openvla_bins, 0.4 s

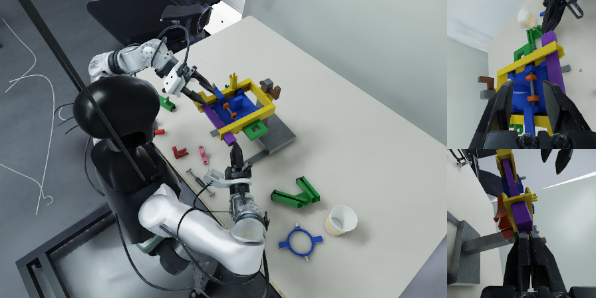R 33 -5 730, -8 -92 38, 23 -39 -89, 0. L -42 -132 715, 77 58 25, -63 63 45, 31. Camera 824, 0 -52 -85

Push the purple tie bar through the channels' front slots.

170 142 127 101 141 167 0 128 128 128 128 128 128 101
